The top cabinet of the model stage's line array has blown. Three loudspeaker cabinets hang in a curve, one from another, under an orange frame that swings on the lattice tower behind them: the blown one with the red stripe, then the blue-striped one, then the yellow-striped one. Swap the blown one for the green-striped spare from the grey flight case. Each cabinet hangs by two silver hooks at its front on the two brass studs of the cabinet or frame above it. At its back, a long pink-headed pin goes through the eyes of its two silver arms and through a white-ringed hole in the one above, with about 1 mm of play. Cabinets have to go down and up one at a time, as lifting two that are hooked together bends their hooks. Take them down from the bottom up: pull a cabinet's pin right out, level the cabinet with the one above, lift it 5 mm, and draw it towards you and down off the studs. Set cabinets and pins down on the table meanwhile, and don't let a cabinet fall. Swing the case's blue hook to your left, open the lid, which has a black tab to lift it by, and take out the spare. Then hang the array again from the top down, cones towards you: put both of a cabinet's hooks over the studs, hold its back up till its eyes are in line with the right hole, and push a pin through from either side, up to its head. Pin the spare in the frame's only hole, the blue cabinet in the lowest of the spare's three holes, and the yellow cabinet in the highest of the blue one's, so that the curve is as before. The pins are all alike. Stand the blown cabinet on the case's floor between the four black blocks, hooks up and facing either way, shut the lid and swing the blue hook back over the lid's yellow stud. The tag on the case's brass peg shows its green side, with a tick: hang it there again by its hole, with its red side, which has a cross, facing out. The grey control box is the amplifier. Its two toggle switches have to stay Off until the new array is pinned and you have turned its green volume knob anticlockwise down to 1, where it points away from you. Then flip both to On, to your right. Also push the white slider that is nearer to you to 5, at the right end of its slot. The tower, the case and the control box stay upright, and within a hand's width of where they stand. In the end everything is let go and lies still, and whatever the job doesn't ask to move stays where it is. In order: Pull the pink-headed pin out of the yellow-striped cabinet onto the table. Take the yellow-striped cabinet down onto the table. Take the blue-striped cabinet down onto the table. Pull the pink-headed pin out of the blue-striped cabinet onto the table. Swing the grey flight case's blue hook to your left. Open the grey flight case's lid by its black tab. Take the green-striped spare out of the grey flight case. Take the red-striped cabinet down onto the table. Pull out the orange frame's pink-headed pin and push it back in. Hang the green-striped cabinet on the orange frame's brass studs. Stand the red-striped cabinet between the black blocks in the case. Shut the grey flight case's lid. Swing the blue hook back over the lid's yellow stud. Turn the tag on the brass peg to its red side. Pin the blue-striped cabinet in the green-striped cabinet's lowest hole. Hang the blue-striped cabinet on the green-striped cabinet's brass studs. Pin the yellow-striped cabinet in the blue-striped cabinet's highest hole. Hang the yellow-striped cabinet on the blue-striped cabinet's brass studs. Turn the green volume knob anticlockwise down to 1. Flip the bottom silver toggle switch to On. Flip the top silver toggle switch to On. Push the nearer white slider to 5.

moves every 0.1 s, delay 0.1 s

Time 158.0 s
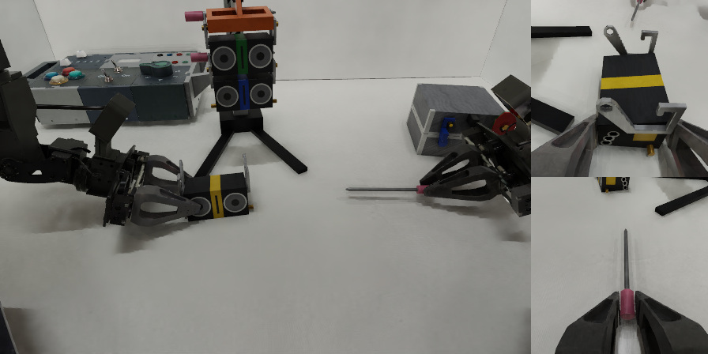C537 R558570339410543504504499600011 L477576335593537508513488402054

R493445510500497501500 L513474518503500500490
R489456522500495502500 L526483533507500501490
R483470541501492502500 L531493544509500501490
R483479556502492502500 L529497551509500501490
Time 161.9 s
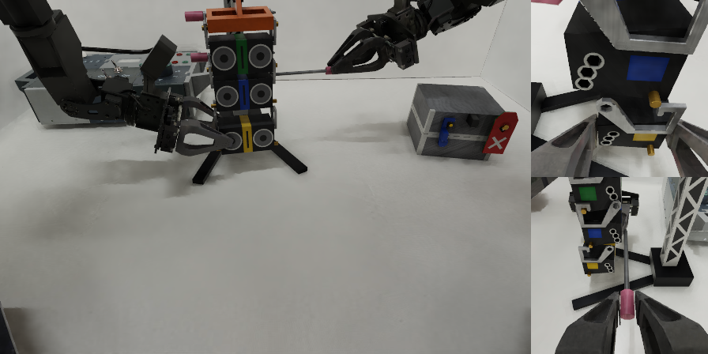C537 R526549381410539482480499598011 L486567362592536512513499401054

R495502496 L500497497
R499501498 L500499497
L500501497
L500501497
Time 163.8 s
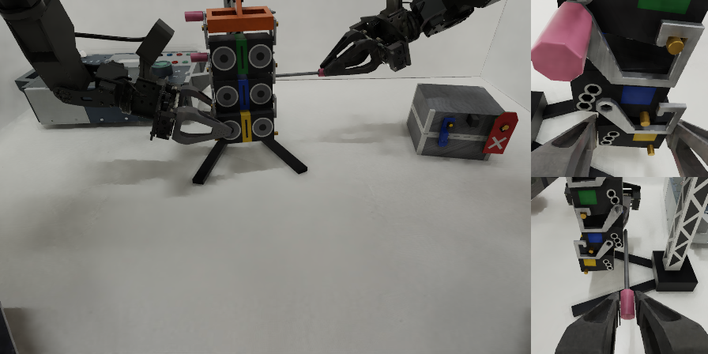C537 R525550380410539482480500598011 L486563362592537511513498401054

R500500500501500500504 L498502510
L499503506
L499503505
L499503505
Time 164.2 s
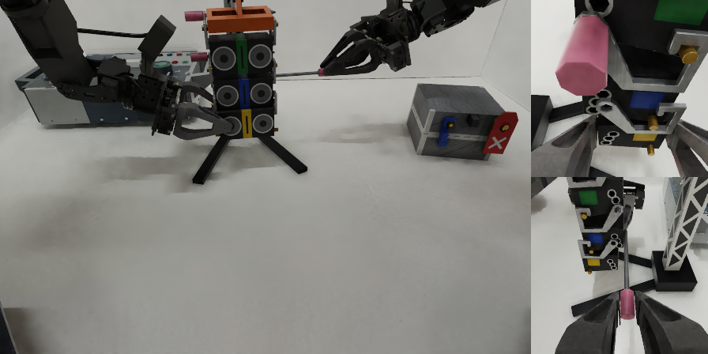C537 R525550380410539483481499598011 L486562363592537510512498401054

L498503504
L498503504
L498503503
L499502502
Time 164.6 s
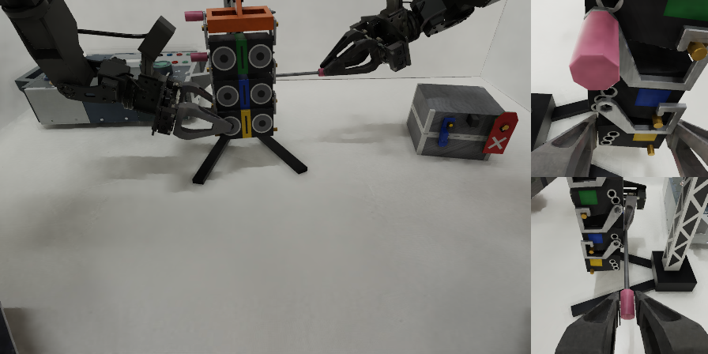C537 R525550380410539483481499598011 L486563364592537511513498401054

R500500500500500500490
R500501500500500500504
hold
hold
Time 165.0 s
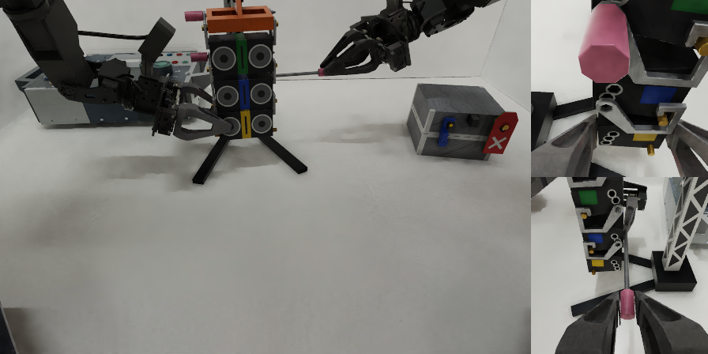C537 R525550380410539483481499598011 L486563364592537511513498401054

L501499500
hold
L501499502
L501499502
L501499502
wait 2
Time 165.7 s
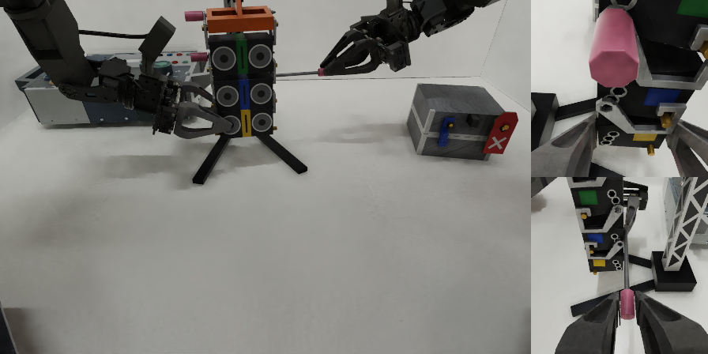C537 R525550380410539483481499598011 L486563365592537511513498401054

hold
L501502500
R500501500500500499490 L501503499
R512501502 L501504499
R524500503500500500504 L501505499
R522499499 L500503502506500501490
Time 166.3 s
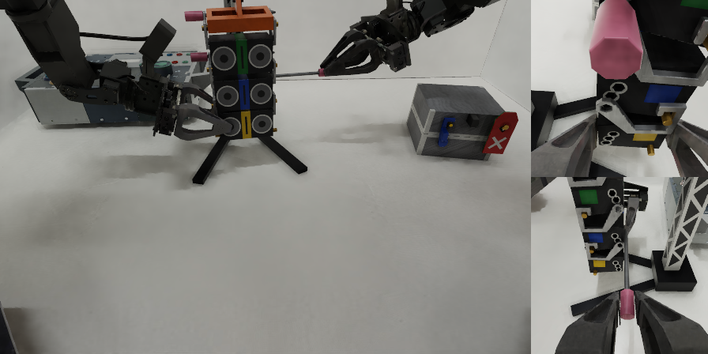C537 R527550379410539482480499598011 L486564365592537511513497401054

R516499496500501499500 L500500503511500502490
R507499492 L500498503514500503490
R502497489501501498500 L500497501514500503490
R502495493 L501496500514501503490
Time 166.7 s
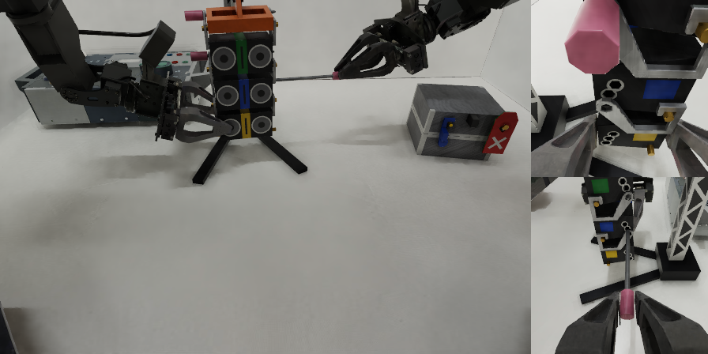C537 R531550377410540482481500598011 L485564367591537517513512402054

R502496498 L501495500514501503490
R502496500 L501495500514501503490
R502497501 L502495499515501503490
R502497501 L502494499515501503490
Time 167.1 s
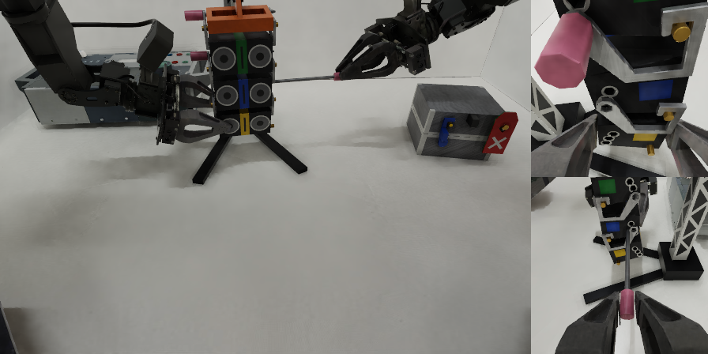C537 R531550376410541483481500598011 L485563369590536524513530405054

R502497501 L502495498514501503490
R502497501 L503497496509501502490
R501498501 L503497496504501501490
L503499494
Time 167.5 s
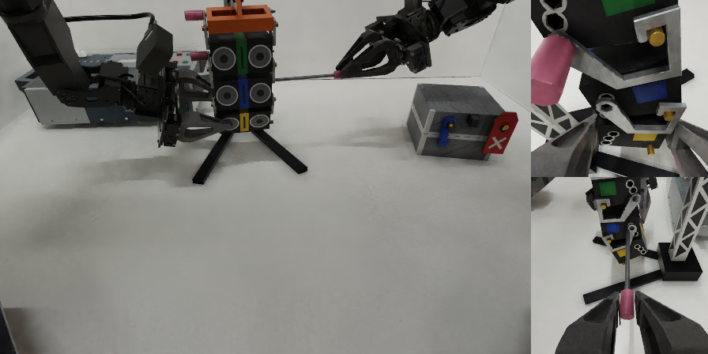C537 R531549376410541483481499598011 L484562370589535528512541410054

L503499494
L503499494
L503499494
L503499495
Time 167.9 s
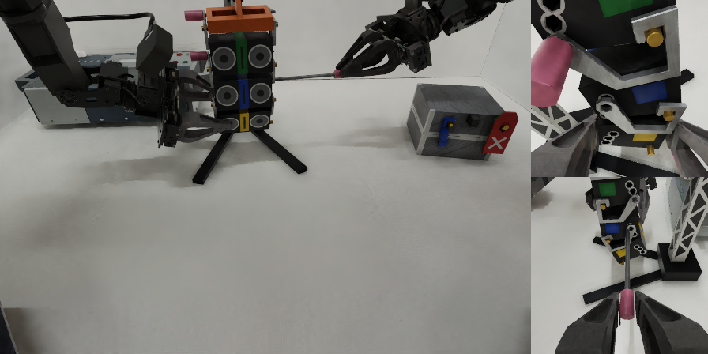C537 R531549376410541483481499598011 L485562370590535528512541410054

L503498497
L502499498
hold
hold
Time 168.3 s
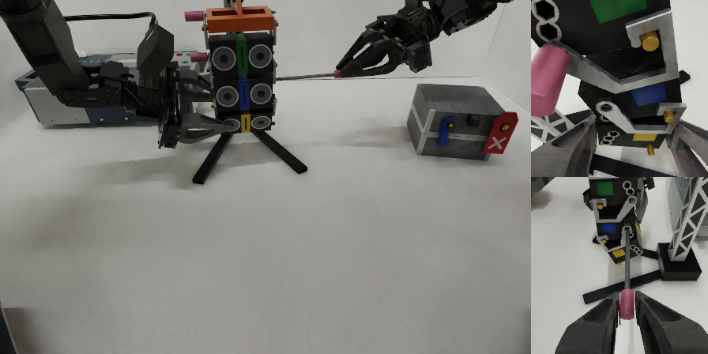C537 R531549376410541483481499598011 L485562369590535527511542410054

hold
R500500500500498501500
R500501500500496502500
R500501501500497502500
R500503501
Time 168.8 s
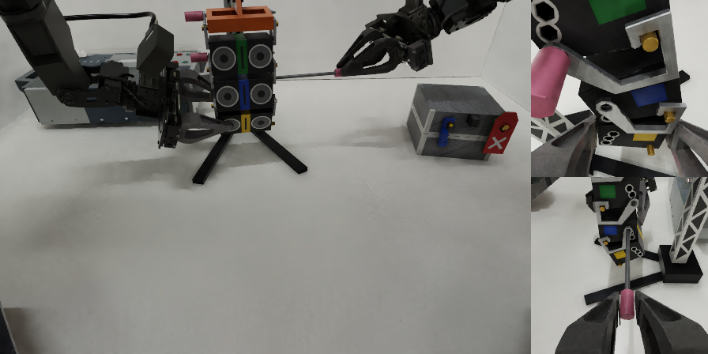C537 R531548376410540481479499598011 L485562369590535527511542410054

R500504501
R500504501
R500504502
R500502501
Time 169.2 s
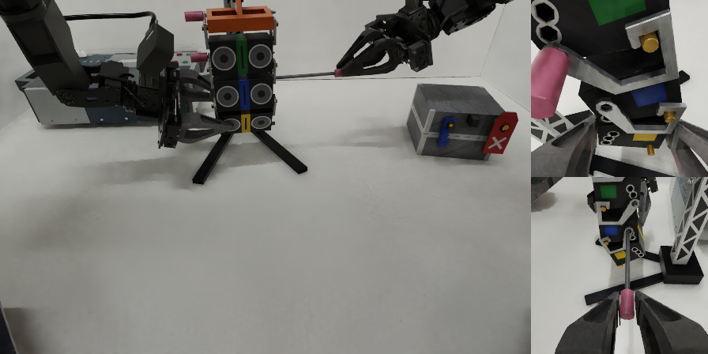C537 R531549376410540481479499598011 L485562369590535527511542410054

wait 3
R500501500
hold
R499501500
R498501500
R496500500
R495500499
R494500499
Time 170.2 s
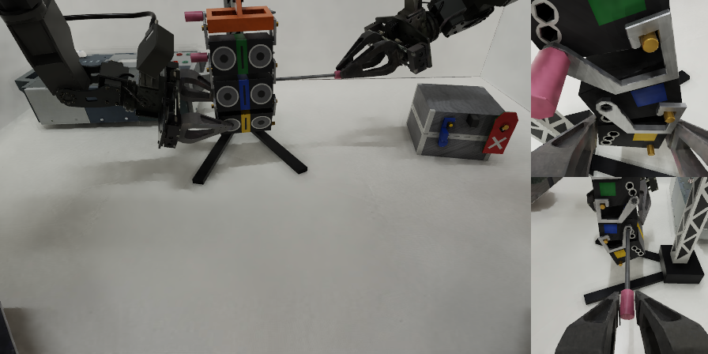C537 R531549376410539481479499598011 L485562369590535527511542410054

R492500498
R490500497
R488500497
R488500496
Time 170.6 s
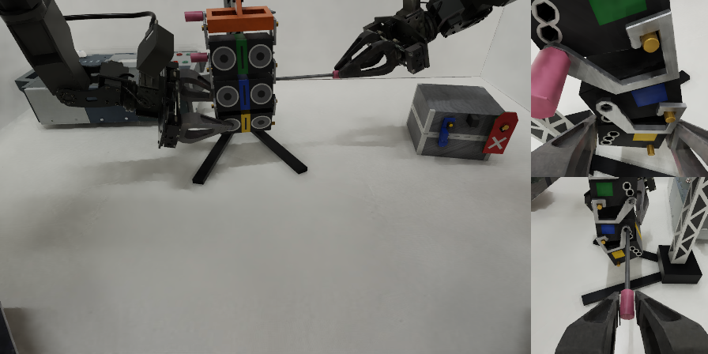C537 R530550377410540482479498598011 L485562369590535527511542410054

R485500495
R483499494
R482499493 L502500498
R483499493 L502500499
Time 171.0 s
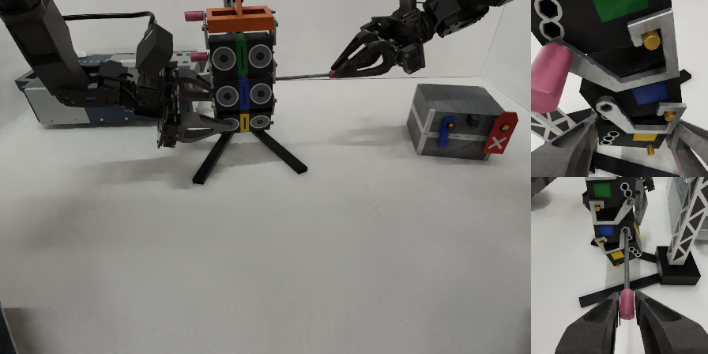C537 R527550377410540482479498598011 L485562369590535527511542410054

R486499494
R489499495
R489499495
R488500494
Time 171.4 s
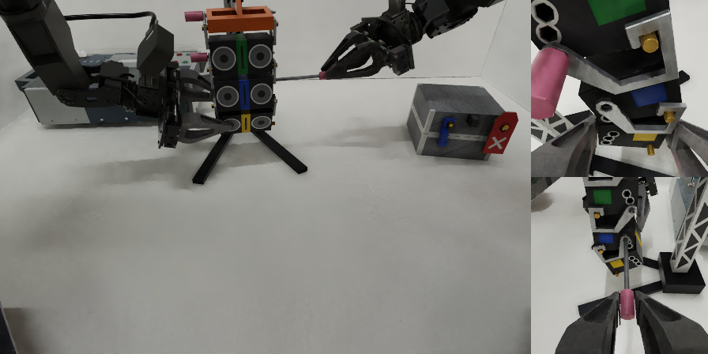C537 R524550376410540481479498598011 L485562369590535527511542410054

R489499494
R489499495
R488499495
R489498495
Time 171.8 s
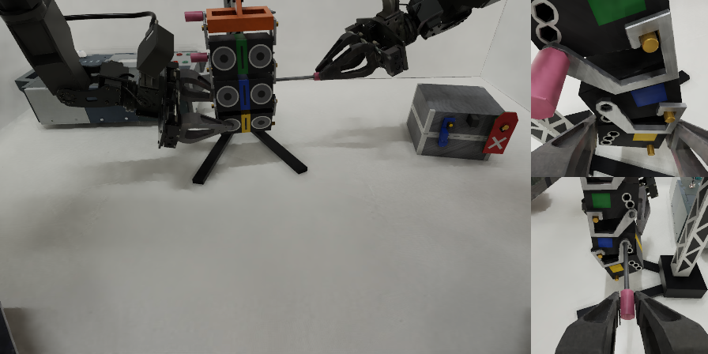C537 R522550376410539481479497598011 L485562369590535527511542410054

R488498494
R489499494
R489498495
R488498495
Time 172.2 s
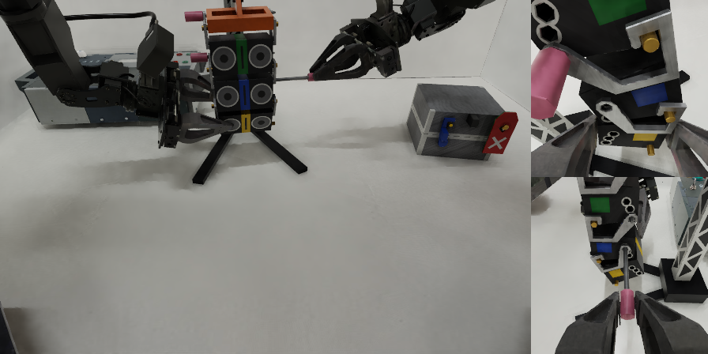C537 R520550375410539481479498598011 L485562369590535527511542410054

R487498494
R489498494
R488498494
R486498494
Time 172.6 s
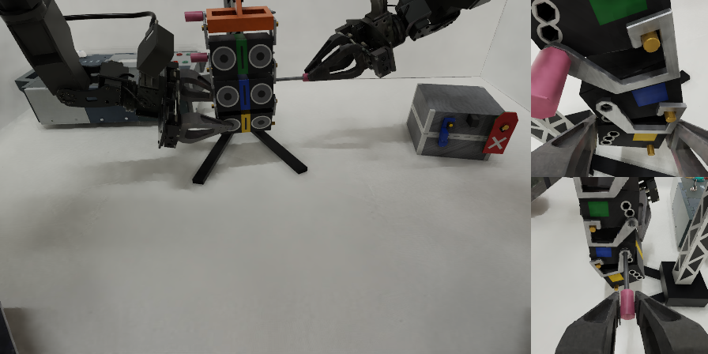C537 R518550375410539481479498598011 L485562369590535527511542410054

R486498494
R485498493
R485498493
R485498493
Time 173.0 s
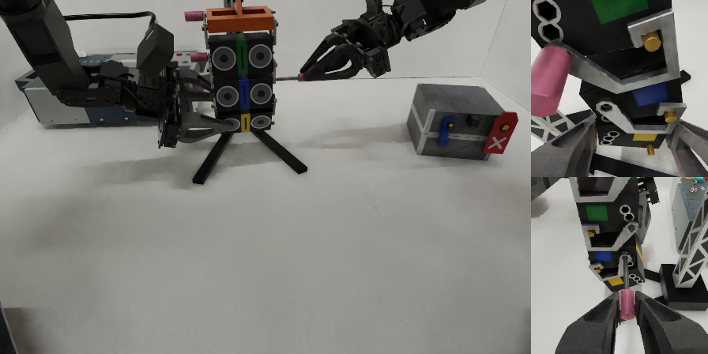C537 R516550375410539482479498598011 L485562369589535528511542410054

R485498493
R484498492
R484498492
R500500500500500500500 L500500500
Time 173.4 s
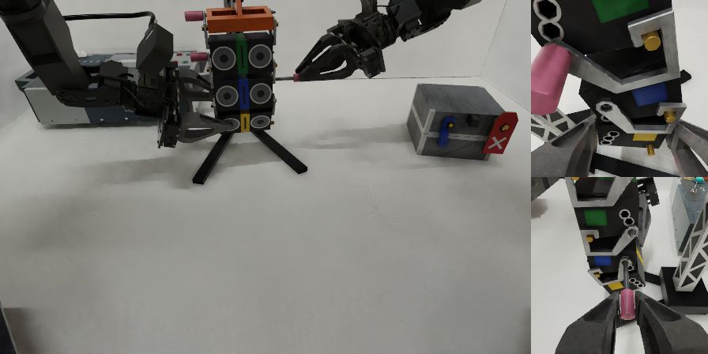C537 R514550375410539482479498598011 L485562369589535528512542410054

R500500500 L500500500
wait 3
R501499500
R503499498500501499500
R503499499
R503499499
R503498499
R502499498
R502498498
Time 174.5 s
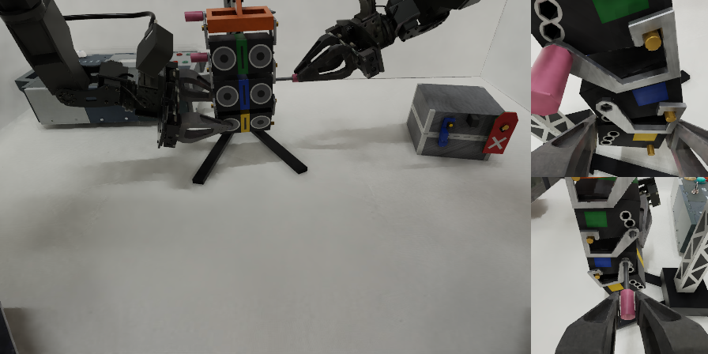C537 R514550375410539482479498598011 L485562369590535527511541410054

R502498499
R502499499
hold
hold
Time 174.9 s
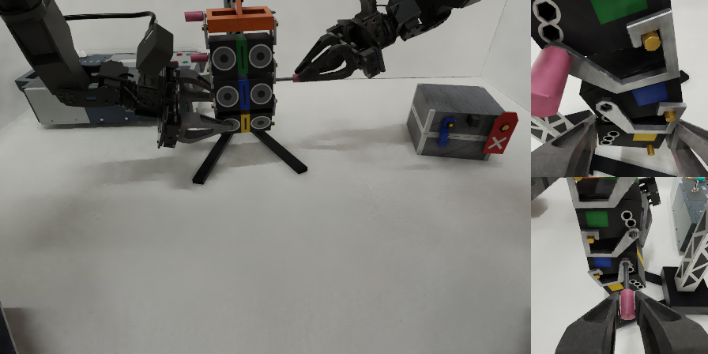C537 R514550374410540482480498598011 L485562369590535527511541410054

hold
hold
hold
hold
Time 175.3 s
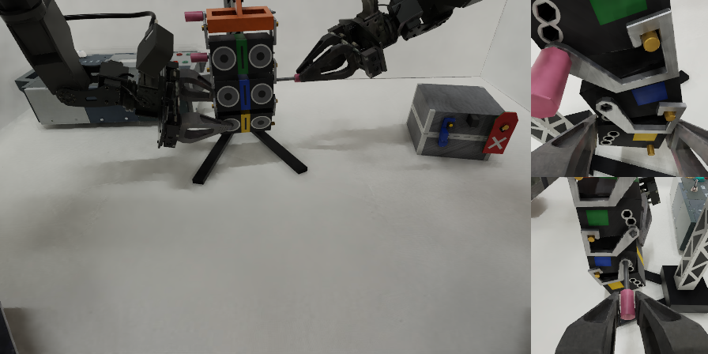C537 R515550374410540482480498598011 L485562369590535527511542410054

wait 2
R496499500
R493499499
R492499499
R490499499
R487500498
R488500497
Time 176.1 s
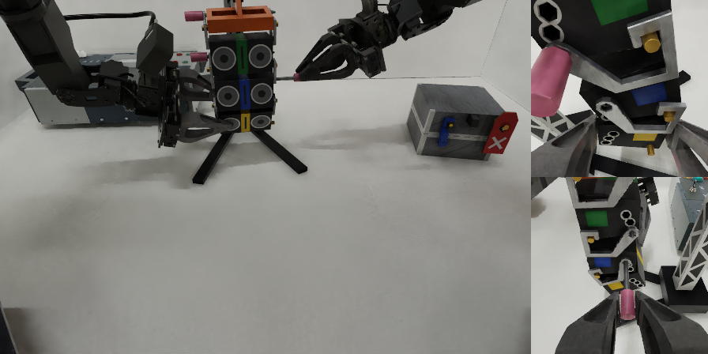C537 R514550375410540483480498598011 L485562369590535527511541410054

R488500497
R488500498
R488500497
R487500497
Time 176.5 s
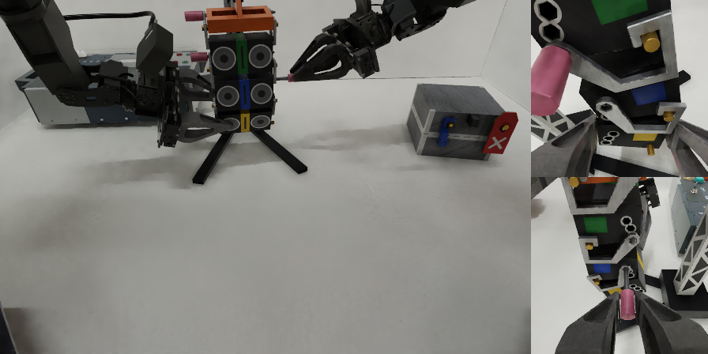C537 R512550374410540483480497598011 L485562369590535527511541410054

R487500497
R489500497
R488500497
R487500497
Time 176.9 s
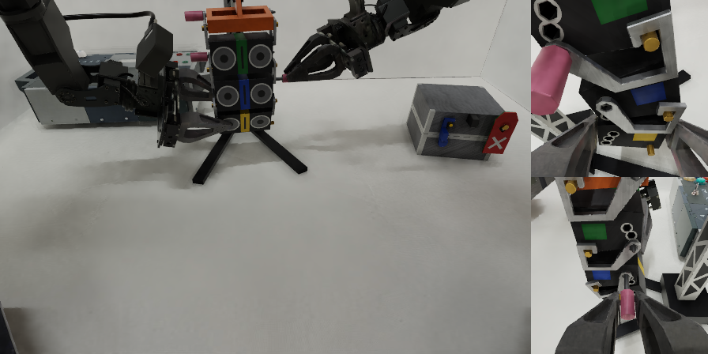C537 R510550374410540483480497598011 L485562369590535527511541410054

R489500497
R488501497
R487501497
R488501497
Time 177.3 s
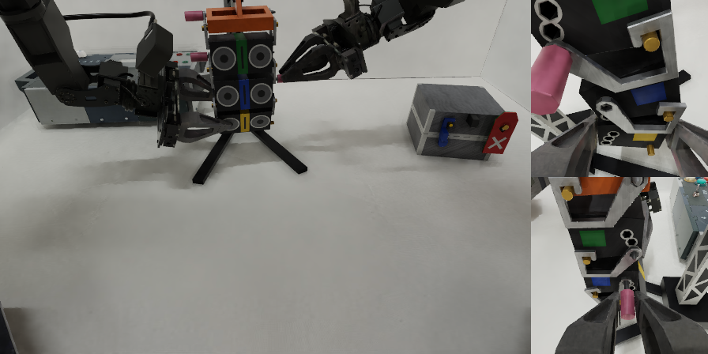C537 R507550374410540483480497598011 L485562369590535527511541410054

R490501497
R493501497
R494500498
R494501498
